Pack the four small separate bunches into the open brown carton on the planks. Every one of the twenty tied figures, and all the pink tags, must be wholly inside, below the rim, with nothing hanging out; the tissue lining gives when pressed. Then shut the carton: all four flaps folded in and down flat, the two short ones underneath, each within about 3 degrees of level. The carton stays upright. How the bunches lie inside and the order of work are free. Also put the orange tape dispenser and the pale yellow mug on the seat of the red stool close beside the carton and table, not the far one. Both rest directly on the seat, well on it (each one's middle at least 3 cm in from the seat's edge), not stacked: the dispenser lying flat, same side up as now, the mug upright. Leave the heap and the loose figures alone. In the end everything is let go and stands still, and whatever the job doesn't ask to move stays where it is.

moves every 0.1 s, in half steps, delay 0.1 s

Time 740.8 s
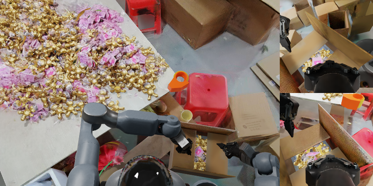C568 R604820308458581541567497574000e619739191 L567819292543585470421519441000e444745325

R511416561509494489500 L491412443496512498500
R509436560507496490500 L491434443497512500500
R509454560506496491500 L494452443497512500500
R510478562506498491500 L493478439497510500500
R513496562505498489500 L493494439498508501500
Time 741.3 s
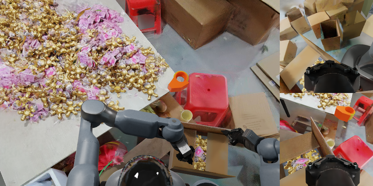C568 R607804323464582545563486576000e626736199 L564803278539584463416517449000e445740326

R506504535503498493500 L495502459498506501500
R506516525500500493500 L499516471500504503500
R505530524499500491500 L498528477500504503500e516498501
R505530524499498491500 L499530474e517500500
R504518512 L500516490501502502500
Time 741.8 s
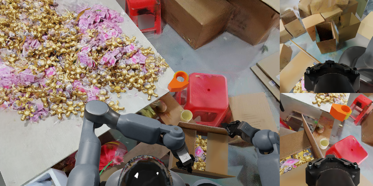C568 R608807332470584545561481577000e631734208 L563807268536584460413515453000e448741326

R502516506 L503514493
R502518506500500497500 L502520496502500503500
R501520504499500496500 L502522496
R501516504 L503516498
R500514503 L502516499
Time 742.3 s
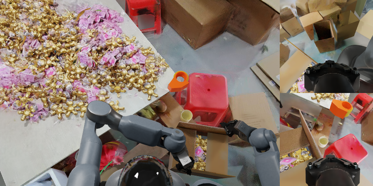C568 R609812333472585545560479577000e633733211 L563811266534585460412513454000e450742326

R502514503498500497500 L503514498
R501514504 L503514498501500502500
R501510504 L503512498
R501506502 L502506499
hold
